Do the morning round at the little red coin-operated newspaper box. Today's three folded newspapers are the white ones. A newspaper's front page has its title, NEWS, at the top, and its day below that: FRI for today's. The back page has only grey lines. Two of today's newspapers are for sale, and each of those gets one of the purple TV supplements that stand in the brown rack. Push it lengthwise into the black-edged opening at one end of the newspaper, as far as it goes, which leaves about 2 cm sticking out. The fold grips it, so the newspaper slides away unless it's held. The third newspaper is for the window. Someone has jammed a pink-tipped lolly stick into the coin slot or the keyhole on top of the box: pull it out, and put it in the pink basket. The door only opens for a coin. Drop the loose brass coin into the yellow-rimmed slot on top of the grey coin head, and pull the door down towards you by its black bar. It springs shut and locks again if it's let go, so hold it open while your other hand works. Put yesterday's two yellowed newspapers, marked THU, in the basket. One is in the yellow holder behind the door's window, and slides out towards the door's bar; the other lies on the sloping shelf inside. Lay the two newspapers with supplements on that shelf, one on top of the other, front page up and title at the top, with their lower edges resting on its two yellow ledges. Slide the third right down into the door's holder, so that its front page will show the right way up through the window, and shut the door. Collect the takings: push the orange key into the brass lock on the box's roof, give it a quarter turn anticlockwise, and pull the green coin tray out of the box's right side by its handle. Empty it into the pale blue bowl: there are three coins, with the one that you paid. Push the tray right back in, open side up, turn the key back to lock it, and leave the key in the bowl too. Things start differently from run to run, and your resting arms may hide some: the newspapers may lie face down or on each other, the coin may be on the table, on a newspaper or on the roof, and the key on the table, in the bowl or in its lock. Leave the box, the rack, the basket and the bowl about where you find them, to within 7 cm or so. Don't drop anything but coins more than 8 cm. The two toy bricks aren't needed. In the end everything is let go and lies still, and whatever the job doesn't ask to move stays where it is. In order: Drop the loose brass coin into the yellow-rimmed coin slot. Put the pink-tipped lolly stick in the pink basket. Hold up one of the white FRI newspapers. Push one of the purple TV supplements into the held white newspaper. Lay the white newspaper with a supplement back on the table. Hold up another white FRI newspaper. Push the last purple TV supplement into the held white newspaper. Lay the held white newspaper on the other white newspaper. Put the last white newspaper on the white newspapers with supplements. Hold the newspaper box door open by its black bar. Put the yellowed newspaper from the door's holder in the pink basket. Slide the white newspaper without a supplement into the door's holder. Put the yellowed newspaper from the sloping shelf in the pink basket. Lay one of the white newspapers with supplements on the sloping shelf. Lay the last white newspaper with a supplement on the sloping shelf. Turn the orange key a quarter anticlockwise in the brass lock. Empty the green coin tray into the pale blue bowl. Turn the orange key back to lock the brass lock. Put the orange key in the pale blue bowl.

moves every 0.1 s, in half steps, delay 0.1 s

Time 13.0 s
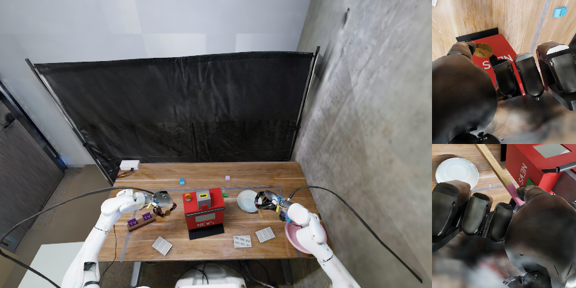C546 R556749380424564507467472410000e624737272 L438770382491600501563504577027e377733294

R560544499497510490500 L511442522515514521490e500458535
R560544499494510490500 L511442522517514520490e497450530
R559544502496508489500 L507444519519514519490
R560544503497508490500 L510446517519514519490
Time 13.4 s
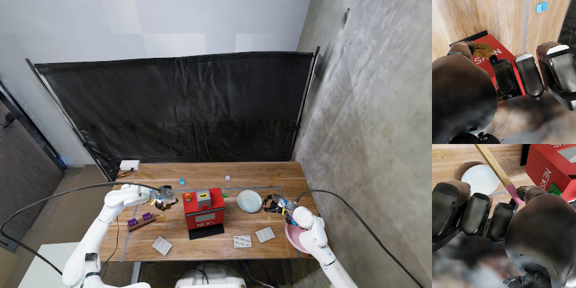C546 R568757381430570510460473413000e624738266 L439760386479597513570506572027e377727301

R559546502497508490500 L514448515520514521490
R559546502497508490500 L517448513521514520490e498456515
R558546500496508489500 L518450510522516517490e492452507
R561546501496508489500 L515452510522514517490
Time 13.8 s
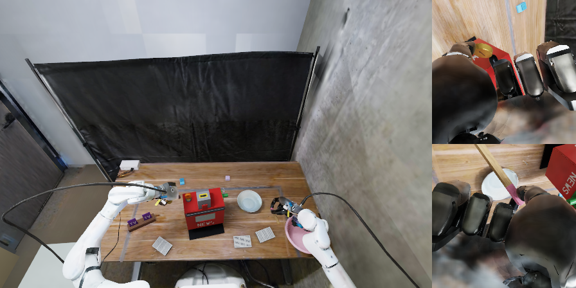C546 R579766381436576512453474415000e624738262 L442750388468590529576506565027e378722304

R559546502497508490500 L523458507523514514490
R559548502497508490500 L528462504523516514490
R559548502496508489500 L536464502523518512490e498480501
R558548500496508489500 L540466501525518511490e497480499
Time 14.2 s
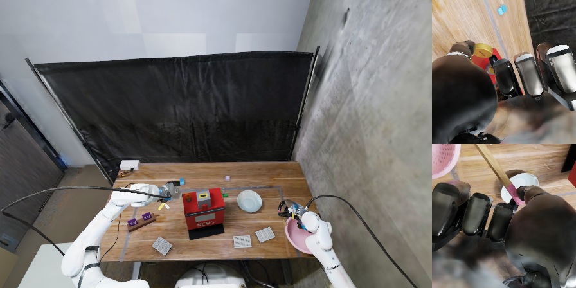C546 R591774382443581514447477418000e624737259 L447743390464581546582503557027e378719306

R559548502496508489500 L543472498522516510490
R559548502498506489500 L549476496520518507490
R559548502497506488500 L552476497521518504490
R558550500496506489500 L552480497521518504490
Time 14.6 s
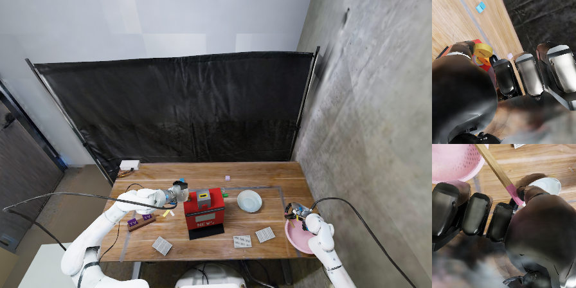C546 R602781383449585515442480421000e624737258 L455739390466572560587500549027e378718307

R558548500496506489500 L555488495515516502490
R558548500497506488500 L556492492513516502490
R558548500496506486500 L555494495514516501490
R557548498496506486500 L555494495514516501490
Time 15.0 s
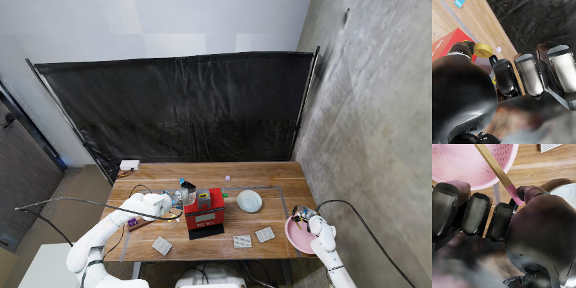C546 R613790383457589516437484424000e624736258 L465736389472564572592497539027e381721310

R559546497496506486500 L557496494512514500490
R561546496495504484500 L557496494509514499490
R537530496497502490500 L535500496504510500490
R532526495498502492500 L528500497504508500490
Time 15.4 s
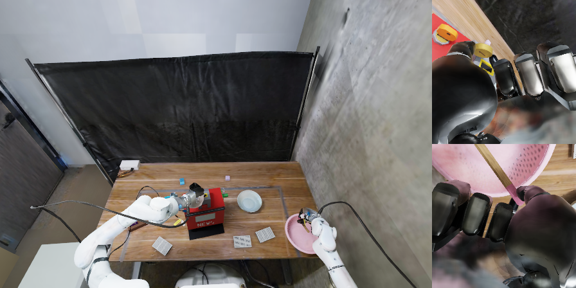C546 R624798383467593515434488426000e625735258 L475735388479559578595494529027e384724314

R536526497498502489500 L532498499504506500490
R539526495497502488500 L536500495504508500490
R521518497498502492500 L521498499504504500490
R519514496497502495500 L518498499503504501490
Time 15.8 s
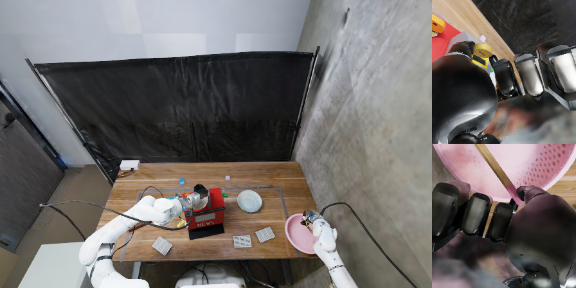C546 R631802383473595515432492427000e625734259 L481735388483556581597493525027e386726316

R521512497498500492500 L518500499503504501490
R524512497498500492500 L519498500504504500490
R517512497499500494500 L516498500
R517510497e497508499 L515500498502504499490
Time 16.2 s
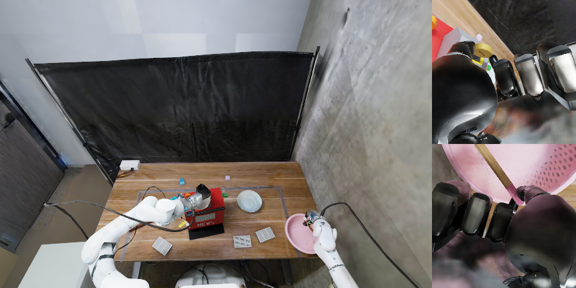C546 R635804382478597513431494428000e625734260 L484735388485555583597493522027e388727318

R514510496500502496500 L513500499
R514510496499502494500 L512500500502504499490
R513508499 L510498501
R509506499 L507500500
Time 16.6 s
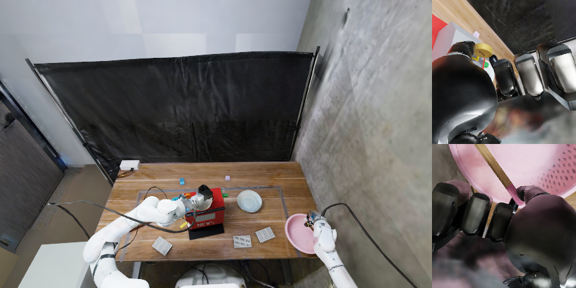C546 R637805382481597513431496428000e625734260 L486735387488554583598492520027e388727318

R506504499
hold
hold
L499498503
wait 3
R501530502 L499512514500502500490
R502558503 L499528529497506499490
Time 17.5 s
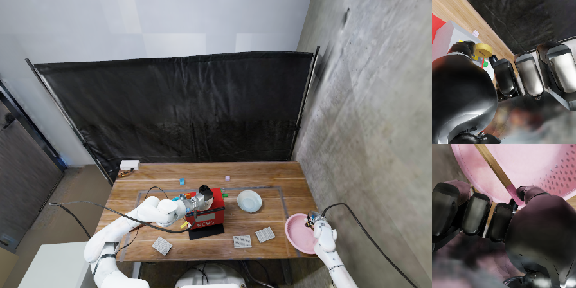C546 R638806382482597513431497428000e625734260 L487735388488553584598492519027e389728318

R498572501 L499534517496504500490
R499560503 L498526504
R499548503 L501516497
R499526503 L502510496
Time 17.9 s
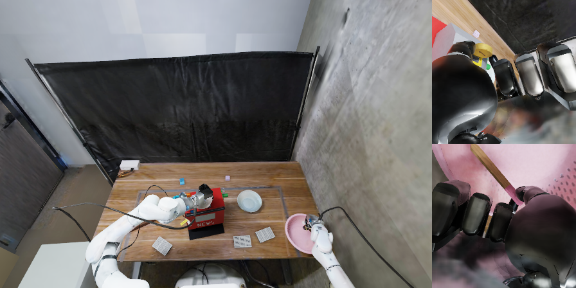C546 R639818383482597513431497428000e624737262 L487739392489554583598492518027e389730318

R497522502 L501508497
R499520505 L501508497
R499522503e494518506 L501510497
R499518503e493520504 L501508497
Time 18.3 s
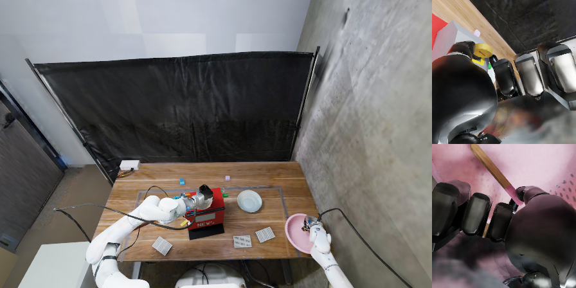C546 R639823383482598513431497428000e624738264 L487741391489554583598492518027e389731318

R497516502 L501506497
R498514501 L501506497
R501514502 L499506498
R501516502 L499506498
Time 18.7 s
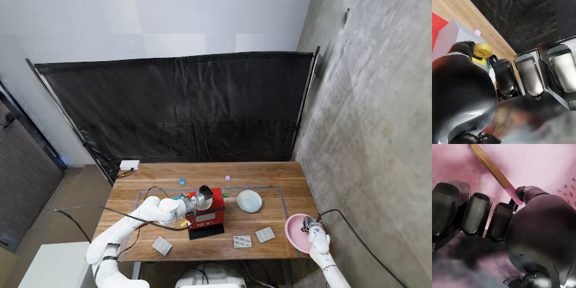C546 R639826383482597513431496428000e623741264 L487742391489554583598492518027e389732317

R499510503 L499504498
hold
hold
hold
